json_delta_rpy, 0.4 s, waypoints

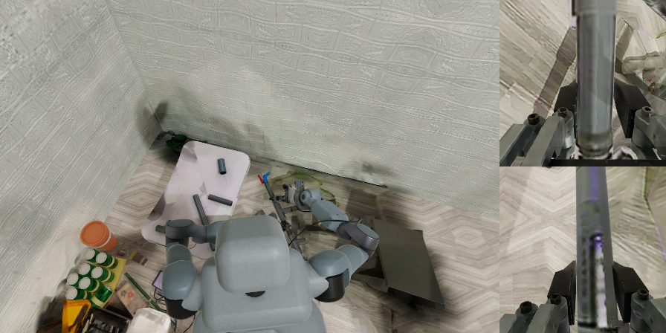R 533 -157 -166, 36 56 -75, 11 -82 -56, 29. L 349 -213 -131, 23 -54 -81, 31 -74 59, 28. Camera -124 7 1359, 50 -3 -86, -10 -99 -2

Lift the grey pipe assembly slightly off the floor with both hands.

{"right": {"position": {"x": -50.7, "y": 29.4, "z": 0.9}, "rotation": {"roll": 0.2, "pitch": 0.3, "yaw": 13.7}, "grip": 0.00}, "left": {"position": {"x": -32.9, "y": -15.6, "z": 2.2}, "rotation": {"roll": -0.3, "pitch": 0.4, "yaw": 13.8}, "grip": 0.00}}
